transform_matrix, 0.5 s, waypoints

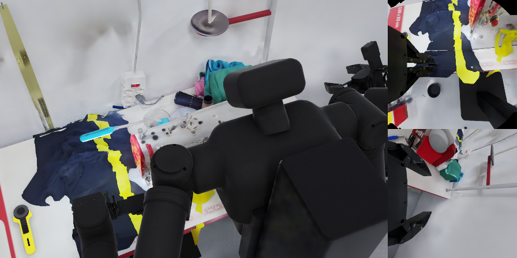R 377 -440 194, 77 31 -56, 37 -93 0, 108. L 113 397 107, 18 -1 -98, -98 1 -18, 9. Camera -519 354 1352, 57 -20 -79, -32 -95 0
right matrix: 0.523 0.369 0.768 0.377 0.207 -0.929 0.306 -0.440 0.827 -0.001 -0.563 0.194; gripper: 0.108
left matrix: -0.015 -0.983 0.182 0.113 -1.000 0.013 -0.012 0.397 0.010 -0.183 -0.983 0.107; gripper: 0.009

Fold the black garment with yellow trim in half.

left matrix: -0.143 -0.945 0.294 0.162 -0.990 0.139 -0.036 0.469 -0.006 -0.296 -0.955 0.159; gripper: 0.000
